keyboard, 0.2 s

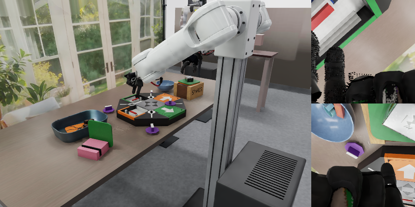R 212 385 1492, 5 97 -24, 100 -3 9, 56, tips -27 -119 199, -9 -180 199, 0 -131 118, 8 -123 102, 20 -127 101. L -119 473 1320, 2 100 0, -72 1 70, 19, tips -25 146 188, -11 161 180, -19 132 96, -3 134 89, 8 132 78. Camera 550, 0 38 92, 100 0 0

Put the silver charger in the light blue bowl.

R> d5 f2 q2 j1 x1
